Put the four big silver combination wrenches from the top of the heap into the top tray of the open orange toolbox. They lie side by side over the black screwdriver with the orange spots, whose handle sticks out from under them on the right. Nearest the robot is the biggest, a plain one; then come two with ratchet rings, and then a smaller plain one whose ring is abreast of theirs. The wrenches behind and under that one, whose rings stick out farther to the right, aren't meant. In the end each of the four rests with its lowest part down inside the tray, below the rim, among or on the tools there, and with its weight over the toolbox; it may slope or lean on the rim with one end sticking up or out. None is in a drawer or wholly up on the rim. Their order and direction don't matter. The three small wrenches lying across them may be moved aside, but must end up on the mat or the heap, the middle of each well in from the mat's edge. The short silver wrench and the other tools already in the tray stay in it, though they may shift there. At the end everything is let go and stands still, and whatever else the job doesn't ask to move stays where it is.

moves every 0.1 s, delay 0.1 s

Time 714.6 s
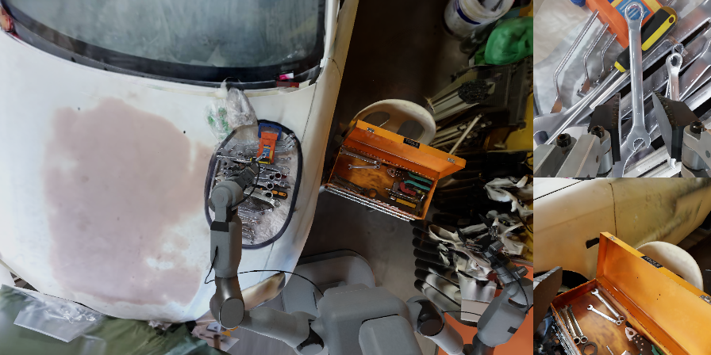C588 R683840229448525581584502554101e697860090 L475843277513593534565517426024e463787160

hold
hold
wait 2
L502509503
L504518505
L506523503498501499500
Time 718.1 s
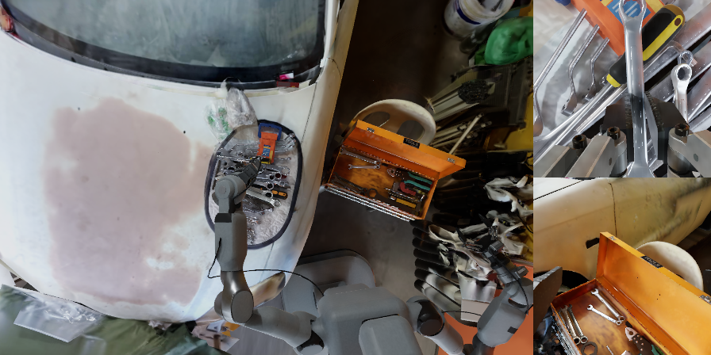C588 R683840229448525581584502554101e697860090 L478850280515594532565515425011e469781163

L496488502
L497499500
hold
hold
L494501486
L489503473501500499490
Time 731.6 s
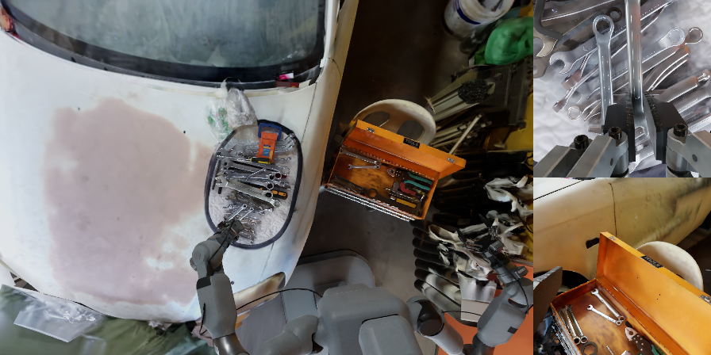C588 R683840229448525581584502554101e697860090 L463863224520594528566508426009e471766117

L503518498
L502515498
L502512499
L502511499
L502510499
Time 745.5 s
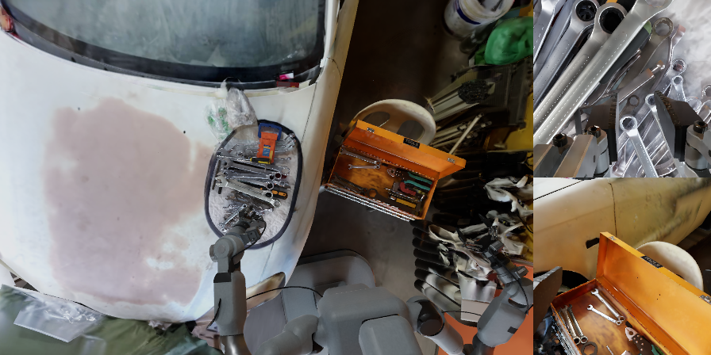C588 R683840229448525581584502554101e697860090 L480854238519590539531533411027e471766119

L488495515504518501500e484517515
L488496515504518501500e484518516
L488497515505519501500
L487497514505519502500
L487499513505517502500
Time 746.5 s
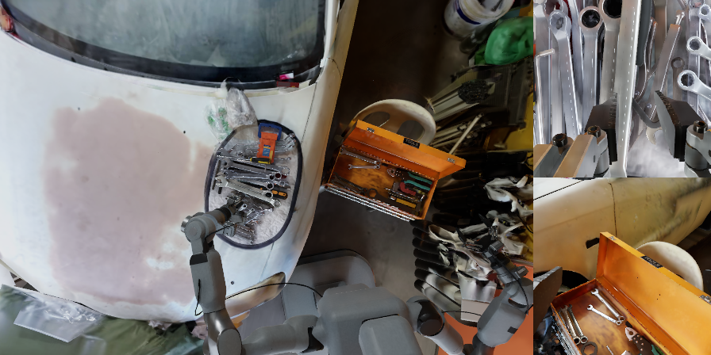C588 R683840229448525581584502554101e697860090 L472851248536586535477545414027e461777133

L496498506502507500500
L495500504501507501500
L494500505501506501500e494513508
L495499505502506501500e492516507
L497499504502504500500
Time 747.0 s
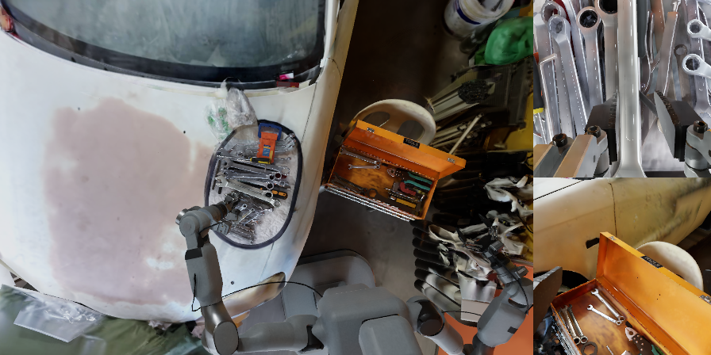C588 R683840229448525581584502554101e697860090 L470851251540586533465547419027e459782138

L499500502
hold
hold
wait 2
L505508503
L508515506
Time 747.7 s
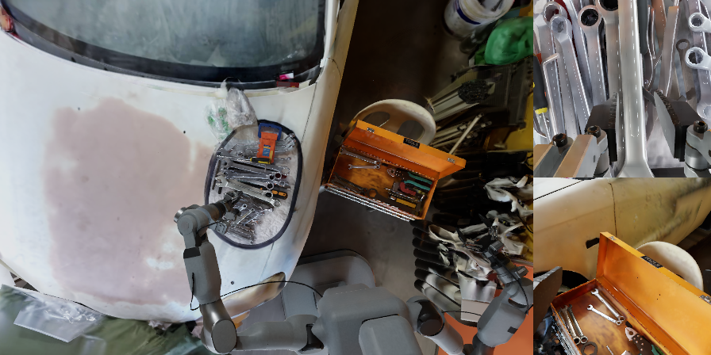C588 R683840229448525581584502554101e697860090 L470851252541585533463549421027e457785139

L510518505
L509515504e494514503
L506508503e493515501
L506506502
L505506503
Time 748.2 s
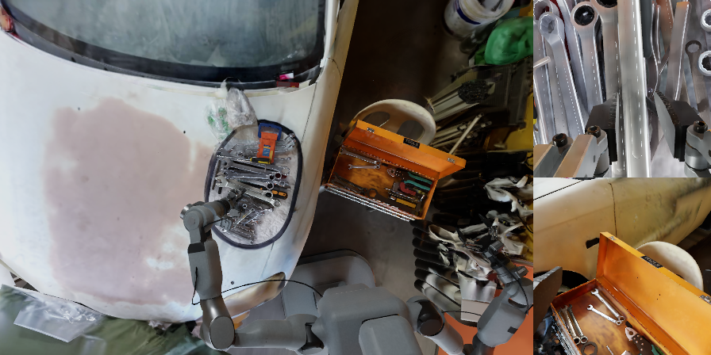C588 R683840229448525581584502554101e697860090 L473857254540585533463548421027e456789140

L504508502
L503507502e496510501
L503506502e495511501
L504505501
L504505501
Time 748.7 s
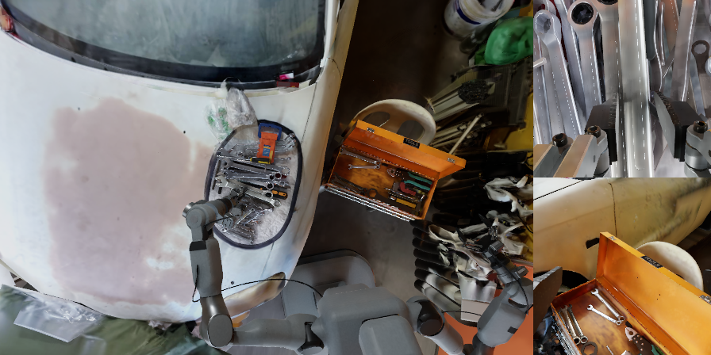C588 R683840229448525581584502554101e697860090 L474860255540585533463548421027e455792141

L503504501
L502503501
Le498506500
Le498505500
hold
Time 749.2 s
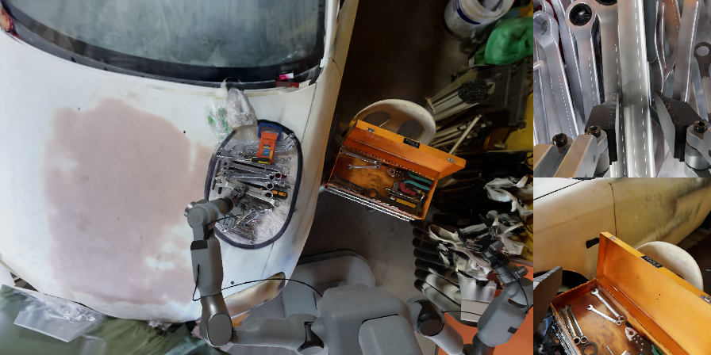C588 R683840229448525581584502554101e697860090 L475861256540585533462548421027e454793141

hold
hold
L501501500500500500473
L501501500500500500473
L500501499500500500483
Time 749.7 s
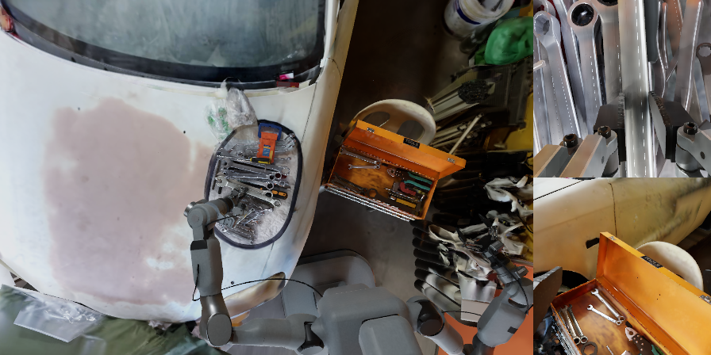C588 R683840229448525581584502554101e697860090 L475861256541585533463549421018e454793141

L500501499500500500482
L500501499500500500482
L500496499
L500491499
L500471501
L500451504
L500460507
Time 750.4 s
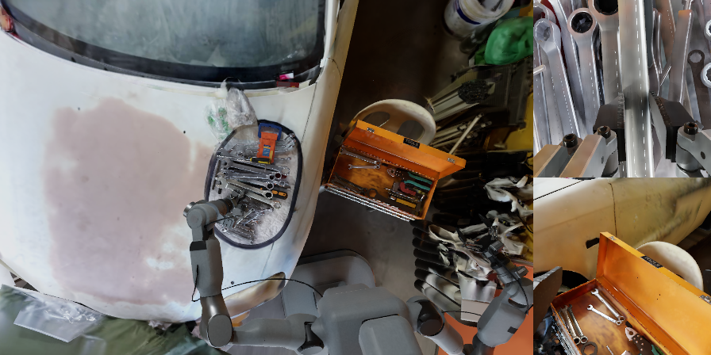C588 R683840229448525581584502554101e697860090 L475857254541586531462546420019e455792141

L499481506
L499496502
L499496501
L499496502
L499495502
L500496502
L501497501
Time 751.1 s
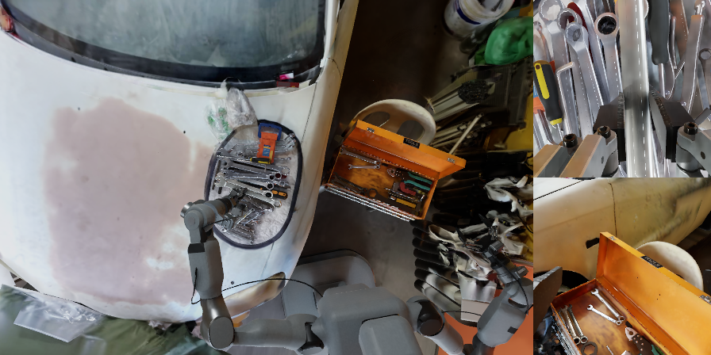C588 R683840229448525581584502554101e697860090 L475850256541585533463548420019e456790141

L501497501
L501498501
hold
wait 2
L515499501500500499490
L530498502
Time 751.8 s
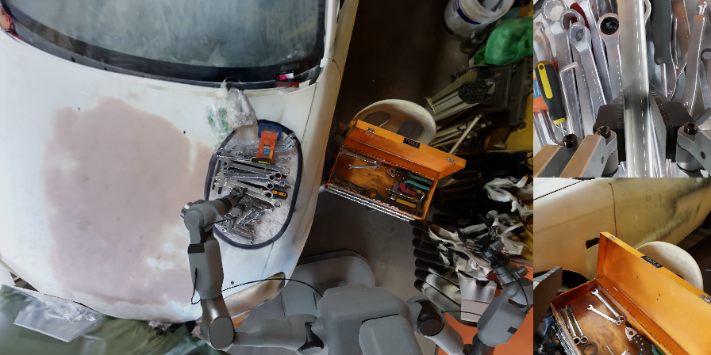C588 R683840229448525581584502554101e697860090 L476849256541585533463549421019e456789141

L538499501500501499490
L539499501500501498490
L538500501
L538499501500501499490
L538499500500501499490
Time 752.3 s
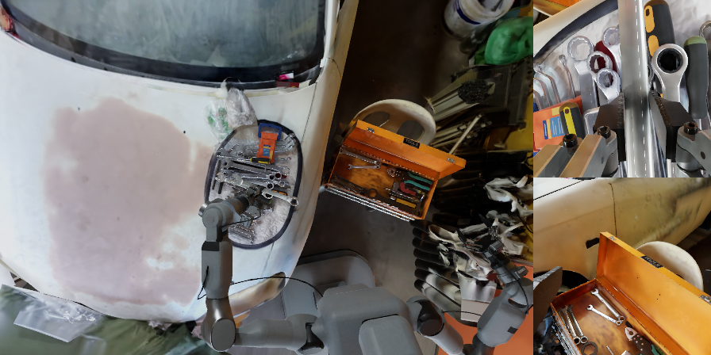C588 R683840229448525581584502554101e697860090 L493848258543584534466550421019e457787142

L538499500500501498490
L538499500
L538499501500501499490
L538499501500500499490e503499507
L537500500500500498490e502500508
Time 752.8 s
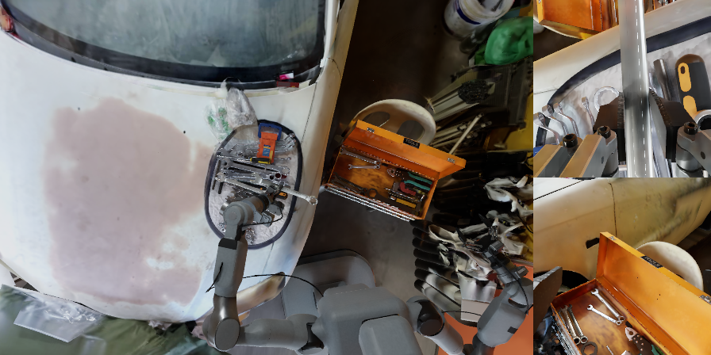C588 R683840229448525581584502554101e697860090 L511847259545582534467551421019e459784144

L539501500
L538502500499501499490
L538501501500501499490
L537503501500501498490
L538505500
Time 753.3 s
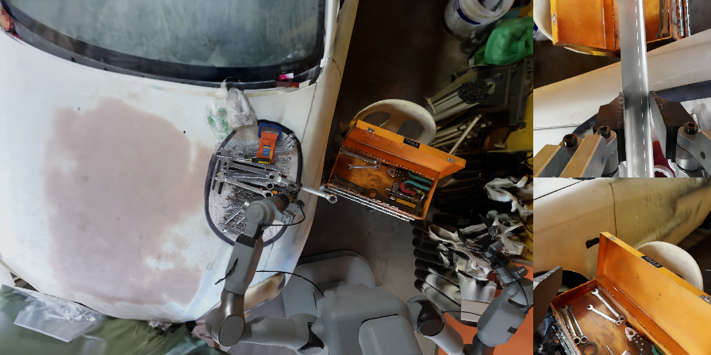C588 R683840229448525581584502554101e697860090 L530846261548580535469553421019e462782149

L536506501499500499490
L537506502e507499515
L537508502500501499490e507500517
L537508501500501498490
L535510501
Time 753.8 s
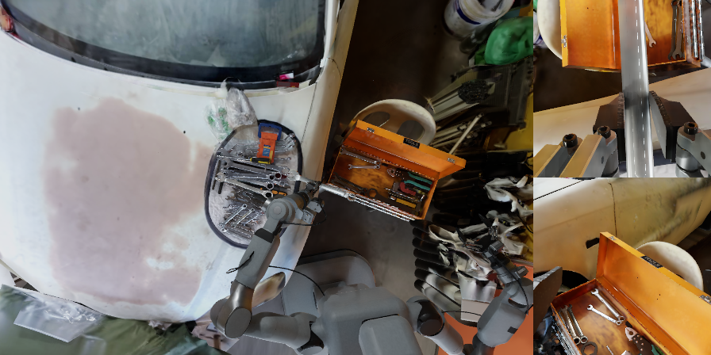C588 R683840229448525581584502554101e697860090 L548848263550579536471554421019e466779156

L535512502500500499490
L536513502
L534516502499501499490
L534517504
L532518504499500499490
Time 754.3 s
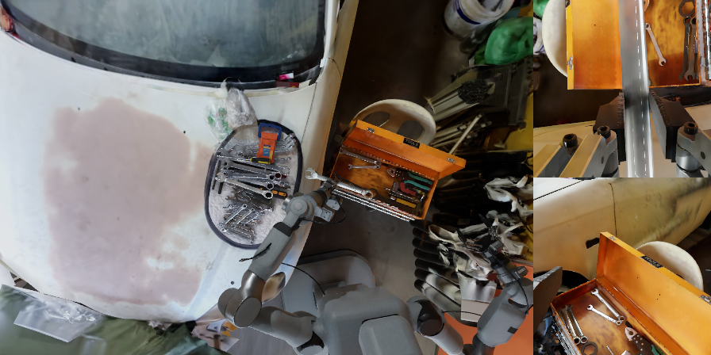C588 R683840229448525581584502554101e697860090 L566853265552578536472555421019e473778165

L531519505e512507523
L530522505e512509523
L530523505500501499490
L528524506
L525526507
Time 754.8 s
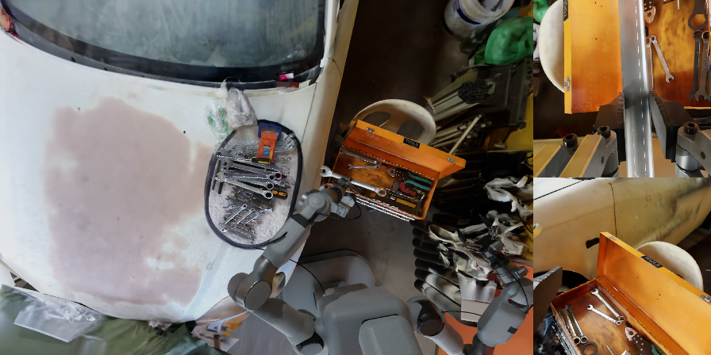C588 R683840229448525581584502554101e697860090 L581862268553577536473556422019e480780177

L524528506
L523529507
L521530507
L520530507
L519531508
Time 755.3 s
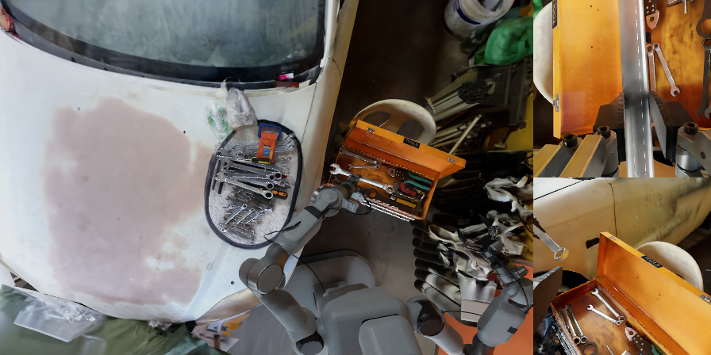C588 R683840229448525581584502554101e697860090 L593875272553577536473556422019e488785188

L518533508
L517534508e512525520
L516534507e511528519
L518533507
L519532507
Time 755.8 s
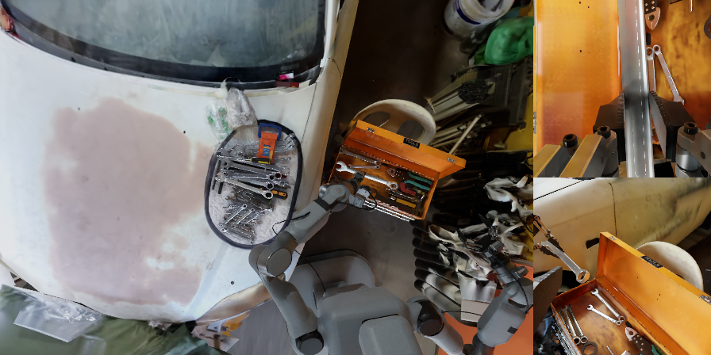C588 R683840229448525581584502554101e697860090 L603891276553577536472556422019e496795197

L516534507
L513536507e510532514
L512537506e508535513
L513536504
L513536504
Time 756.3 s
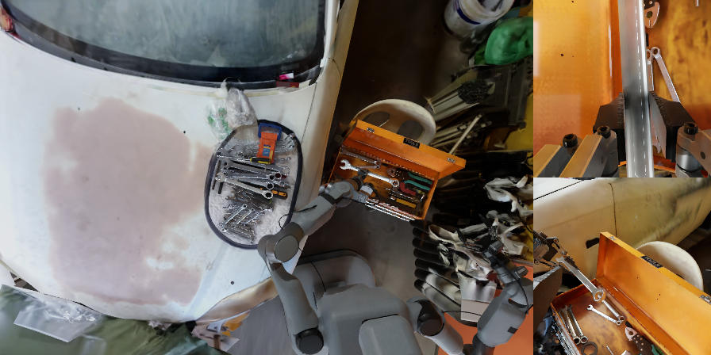C588 R683840229448525581584502554101e697860090 L610907279553577536472556422019e502809205

L510537504
L506539503e505537506
L505540502e503540504
L505539501
L505538501
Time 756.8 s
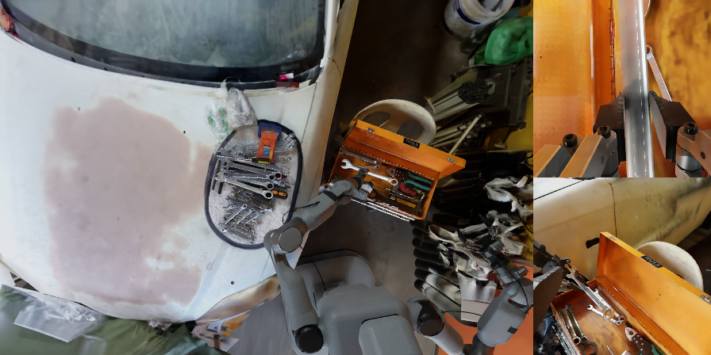C588 R683840229448525581584502554101e697860090 L615924281553577536472556422019e507824208

L503539501
L500540500
L500540500e507532499
L500539500e507531498
L501535498
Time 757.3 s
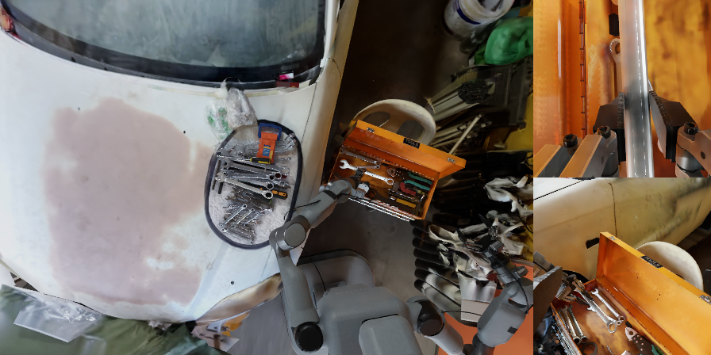C588 R683840229448525581584502554101e697860090 L616942283553577536472556422019e512836209

L501525499
L500521499
L500518500
L500518498
L501515498
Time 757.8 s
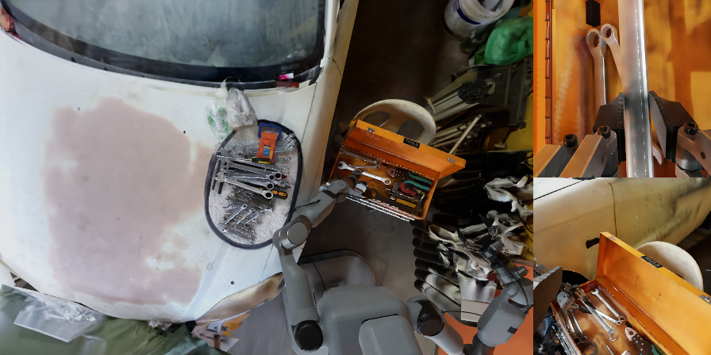C588 R683840229448525581584502554101e697860090 L616953283553577536473556421019e515844209

L501512498
L501510499
L500509499
L500508498
L501508498
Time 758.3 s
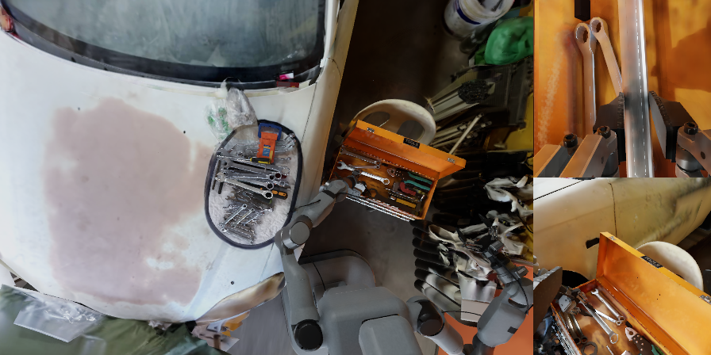C588 R683840229448525581584502554101e697860090 L616957283553577536473556421019e517848208

L501508497
L501507497
L500505498
L501503498
L501503498
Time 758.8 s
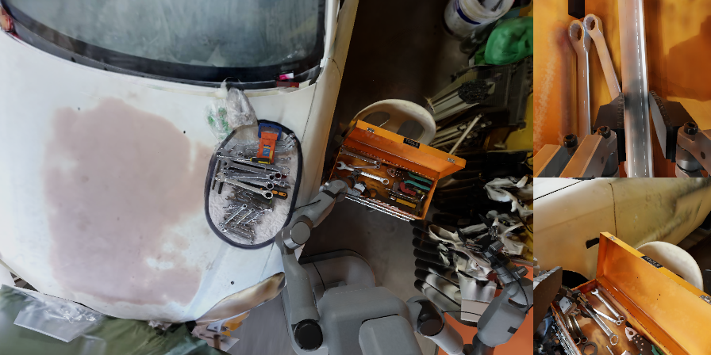C588 R683840229448525581584502554101e697860090 L616959283553577536473556421019e518849208

L501503497
L501502497
L501501498
L501501498
hold
hold
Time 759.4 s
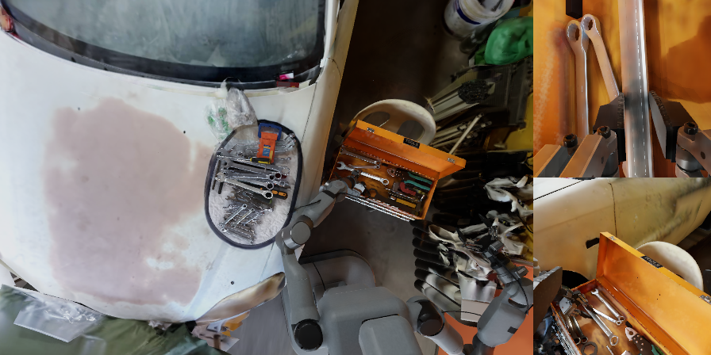C588 R683840229448525581584502554101e697860090 L616960283553577536473556422019e518849208

hold
hold
hold
L500500500500500499514
L500500500500500499507
L498500501500499500506
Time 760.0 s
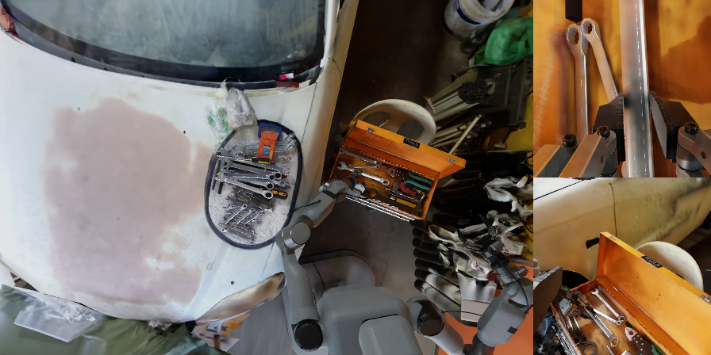C588 R683840229448525581584502554101e697860090 L617960283554576536473556422022e518849208

L497501501
L498501500
hold
L492491496
L486482491
L489460494
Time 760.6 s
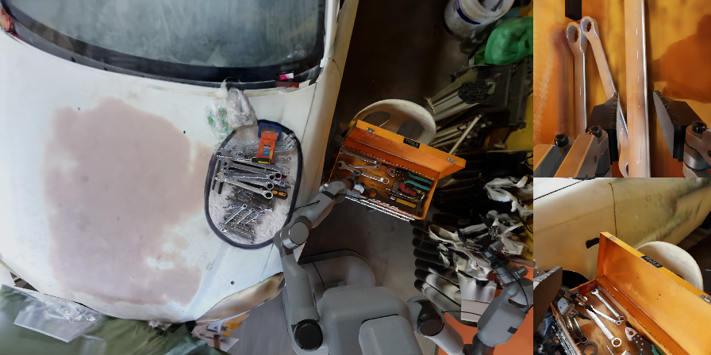C588 R683840229448525581584502554101e697860090 L614958281553577536473556421026e515847208

L497444496
L499434498
L493436497
L484440495499500501500
L479442495498499501500
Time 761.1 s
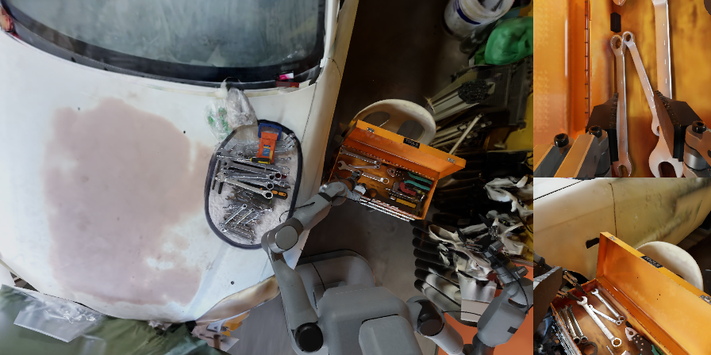C588 R683840229448525581584502554101e697860090 L609932280553577536474555421026e502830206

L472445495499498502500
L467448495499497502500e467471482
L462453493498497502500e466474478
L459456493498497502500
L456458493498497503500
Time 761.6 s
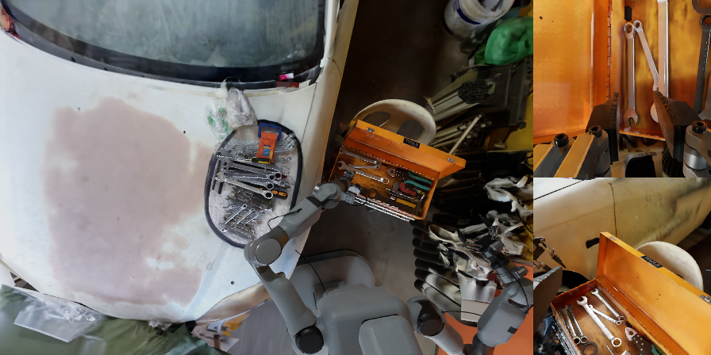C588 R683840229448525581584502554101e697860090 L592907277548580535476551417026e487813198

L456459493497496503500
L455459494497496503500
L455459494498496503500
L454459495498496503500
L454460494498496503500
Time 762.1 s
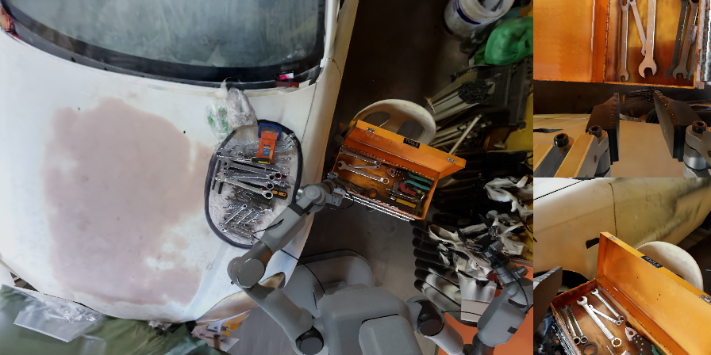C588 R683840229448525581584502554101e697860090 L569887273542584533479545413026e475801184

L453460494498496503500
L453460494498496503500
L454459495498496502500
L453459496498495502500e486491474
L452459496498495503500
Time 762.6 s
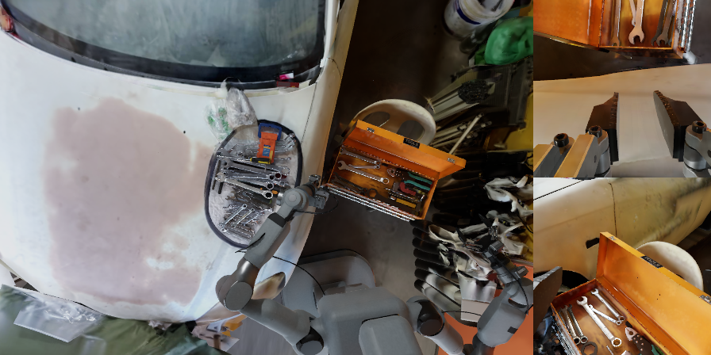C588 R683840229448525581584502554101e697860090 L546868268536588531483539410026e466793170

L453458496498495503500
L451460498498496502500
L448464499498496502500
L453474501499496502500
L460481501500497502500
